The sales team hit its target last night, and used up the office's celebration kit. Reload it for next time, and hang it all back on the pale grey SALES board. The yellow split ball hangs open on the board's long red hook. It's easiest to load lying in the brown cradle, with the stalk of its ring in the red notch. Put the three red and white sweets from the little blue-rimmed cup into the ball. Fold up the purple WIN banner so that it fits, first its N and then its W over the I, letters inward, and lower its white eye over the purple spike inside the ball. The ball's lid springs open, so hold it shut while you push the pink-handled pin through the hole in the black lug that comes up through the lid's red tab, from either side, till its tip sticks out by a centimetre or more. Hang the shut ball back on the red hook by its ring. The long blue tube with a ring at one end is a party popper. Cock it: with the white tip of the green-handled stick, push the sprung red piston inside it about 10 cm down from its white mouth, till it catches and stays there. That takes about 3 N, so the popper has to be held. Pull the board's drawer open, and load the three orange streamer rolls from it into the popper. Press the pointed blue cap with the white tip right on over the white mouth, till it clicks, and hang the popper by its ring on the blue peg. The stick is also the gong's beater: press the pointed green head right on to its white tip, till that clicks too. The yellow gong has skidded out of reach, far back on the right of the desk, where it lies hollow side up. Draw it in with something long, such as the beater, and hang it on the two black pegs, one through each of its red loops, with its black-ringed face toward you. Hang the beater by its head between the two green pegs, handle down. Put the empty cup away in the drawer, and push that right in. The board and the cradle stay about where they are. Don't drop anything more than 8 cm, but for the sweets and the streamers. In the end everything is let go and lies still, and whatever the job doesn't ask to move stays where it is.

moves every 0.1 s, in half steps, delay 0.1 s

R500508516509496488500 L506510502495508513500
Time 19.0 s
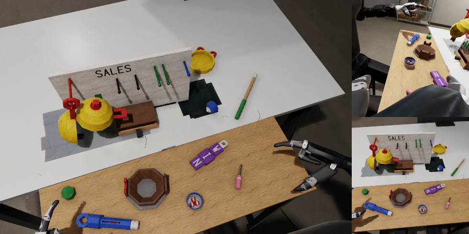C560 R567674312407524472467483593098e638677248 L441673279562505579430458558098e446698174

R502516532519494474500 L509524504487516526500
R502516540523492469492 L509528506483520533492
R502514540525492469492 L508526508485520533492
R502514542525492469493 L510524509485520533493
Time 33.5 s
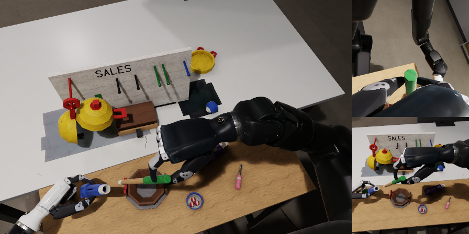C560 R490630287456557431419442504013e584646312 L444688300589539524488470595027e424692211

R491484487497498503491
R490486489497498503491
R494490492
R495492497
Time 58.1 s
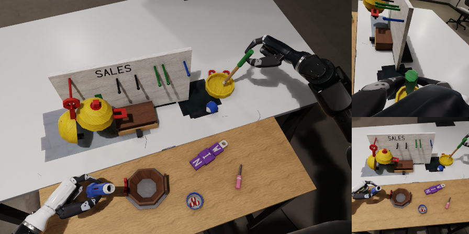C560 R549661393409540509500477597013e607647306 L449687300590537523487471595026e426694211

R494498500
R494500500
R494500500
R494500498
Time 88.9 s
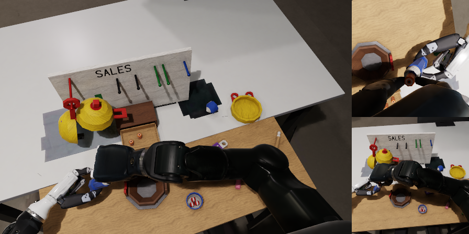C560 R458671302474596490404474500011e549656304 L447692306593533517491477597026e425691219

R500500500 L504494501
L504494501
L504496499
L504496499
L502498499
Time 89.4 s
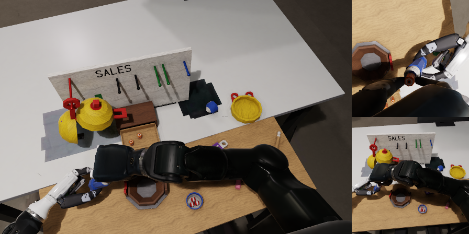C560 R457671302473596490404473500011e548656304 L447691306593533517491477597026e425691219

R500504500 L502498501
R500504500
R507494498
R514482493
R519474492
R520472493 L496506501
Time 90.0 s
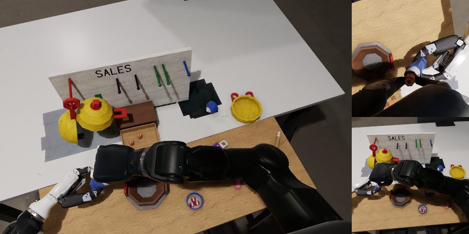C560 R458670302474596490404474501011e548656304 L449690306593532516492476597026e425691219

R511484499 L494510498
R501498504 L494508498
R499504504 L496506499
L496506501
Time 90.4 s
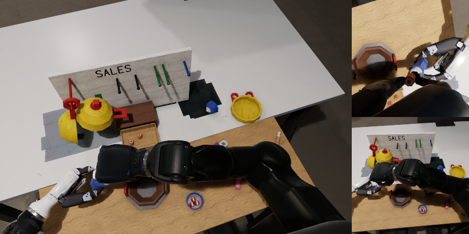C560 R460667301475596490403474501011e549654305 L449690306593532516492475597026e425691219

L496504501
hold
hold
hold
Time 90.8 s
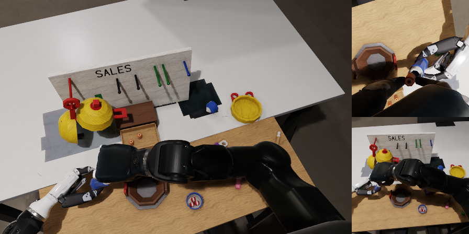C560 R460667301475596490403475501011e549655305 L448690306593532516492476597026e425691219

R497502503505500505493
R492504506512502511493
R495510505508502508493
R498518501
R495516503
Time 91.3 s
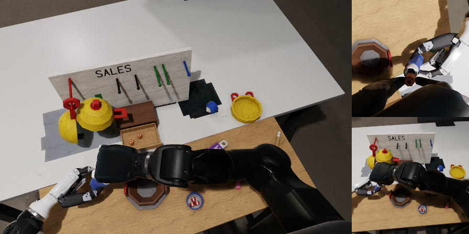C560 R459667302469595495405469500011e550657304 L448690306593532516492476597026e425691219

R493516502e493522486
R496512499e493522486
R495512495
R494514500
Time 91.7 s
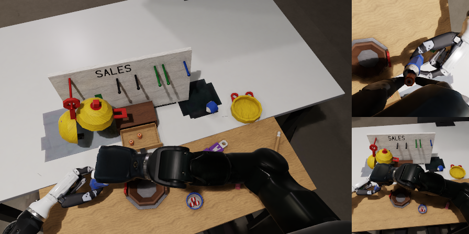C560 R458670302469595496405469500011e549659303 L448691306593532516491476597026e425691219

R495512503
R498506501 L502498499
R500500500 L504496499
L504496499
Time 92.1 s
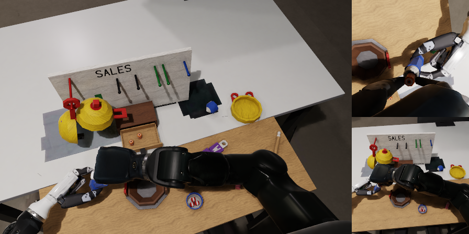C560 R457671302469595495405469500011e549660302 L448691306593532517491477597026e425691219

L502496499
hold
hold
R500498500500500500519
R502494501500500500519
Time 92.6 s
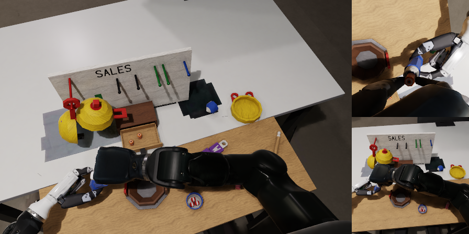C560 R457670302469595495405469499011e549660302 L448691306593532517491477597026e425691219

R502496501500500500511
R502498501500500500505 L498502501
R514482502 L498502501
R524466502 L498502501
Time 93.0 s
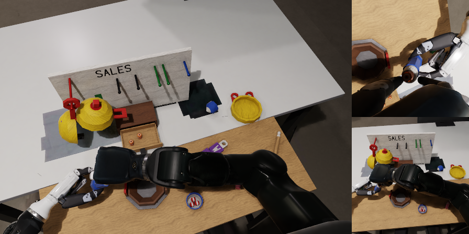C560 R457670302469595495405469500019e549660302 L449691306593532516492476597026e425691219

R525484531498508499500 L498502501
R520512559498514499500
R516526558499514498500
R518534556497512497500
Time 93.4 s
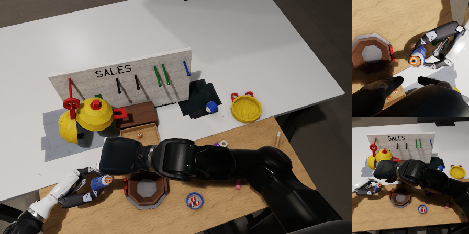C560 R461669308469595496405470505019e552659304 L449691306593532516492476597026e425691219

R518538558497512497500
R521540561497514497500
R522540559497512497500
R524544560495512497500
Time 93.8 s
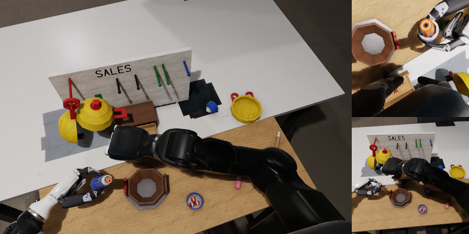C560 R463676319471595497405471513019e555661304 L449690306593532516492476597026e425691219

R526544558495512495500
R527546555495512495500
R527546555493510494500
R528546553493510494500
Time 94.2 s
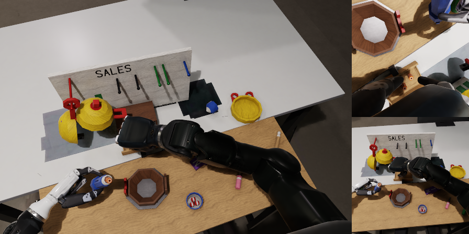C560 R467684330473596496406475522019e557662304 L449690306593532516492476597026e425691219

R530546551493510494496
R531548547493510496500
R530546545491510496500
R523544539493508496500
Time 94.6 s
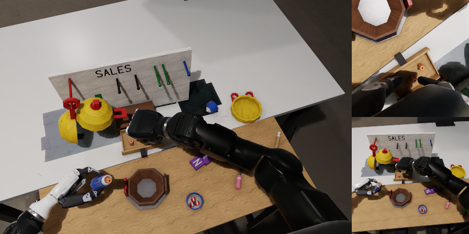C560 R473694340477597493407479529019e559663304 L449690306593532516491476597026e425691219

R514534533495504497500
R510526525495502497500
R504518517496502499500
R497506510
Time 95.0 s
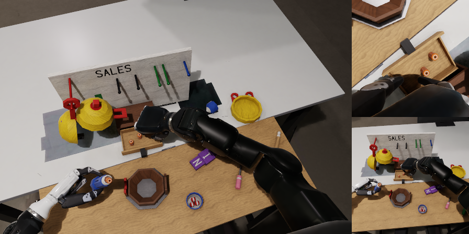C560 R477701347479597490407484534019e558662304 L449691306593532516491476597026e425691219

R490504506
R486504507
R484504506
R484502504e482478506
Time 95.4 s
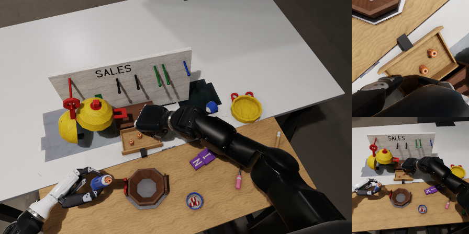C560 R476703349479597490408483535019e556661304 L449691306593532516491476597026e425691219

R484502504e484476506
R487500511
R490496508
R490494499
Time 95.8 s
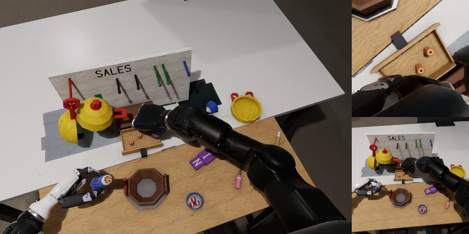C560 R474705350479597490408484534019e553659304 L449691306593532516491476597026e425691219

R493494496
R497496497
R497498497
R496498499
R498498499
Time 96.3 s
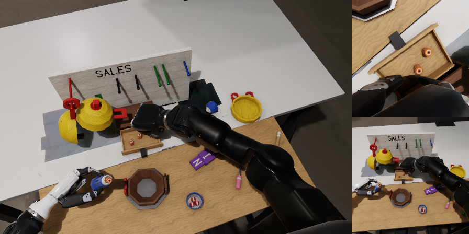C560 R473704350479597490407484534019e552658304 L449691306593532516491476597026e425691219

hold
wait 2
R493506502 L501498498494502490490
R484512504 L501496498490502481490
R479518503 L501496496490500477490
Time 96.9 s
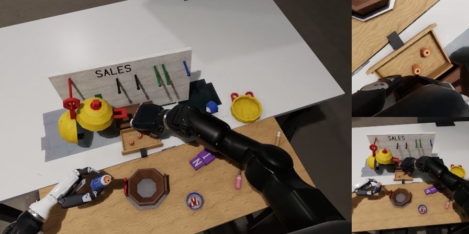C560 R472705351478597490408483534019e551658304 L448690305594529515491479597026e425691219

R475516502 L503496497490500475490
R481518501 L505496495488500474490
R487518501 L503498495488500476490
R494514498 L503500495494500484490
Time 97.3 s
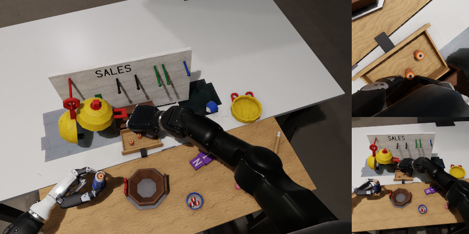C560 R469708351478597489408482534019e545656302 L448689305598514514488487598026e426692219

R498512499 L503500497495500486490e493498494
R498514499 L503498497492502483490e491496494
R500516500 L501502496489502485490
R499510498 L499500496490500481490
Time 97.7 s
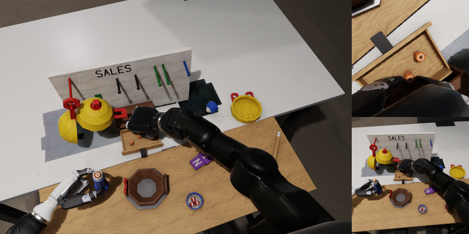C560 R468711351478597489408483534019e543656301 L449688305599504513488493599026e426692219

R501504498 L502498494490500477490
Re499490504 L502498492488500474490
Re499488504 L504498493488502474490
R506500508 L503500495494500484490e498500491
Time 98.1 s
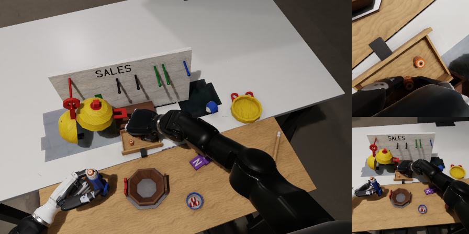C560 R468712350478597488407483533019e542656301 L449687304599490513487502599026e427693218

R506498508 L505502497498500493490e494498492
R503500503 L503506497
hold
hold
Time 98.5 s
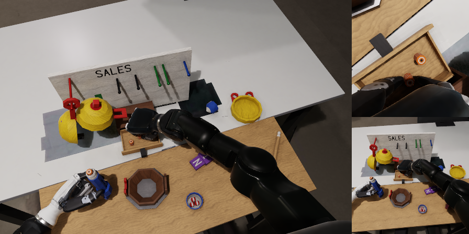C560 R468712351479597490407483533019e542655301 L450688304598485513488505599026e427693217

hold
hold
hold
hold
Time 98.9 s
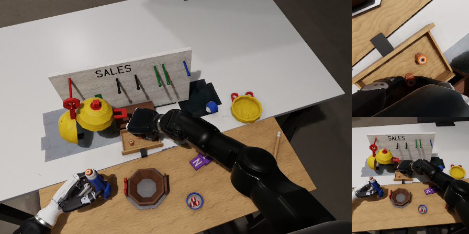C560 R468712351479597490407483533019e542655302 L449688304598485513487505599026e427693217

hold
R499502502
hold
R498502499498500499495
R495504495498500499495
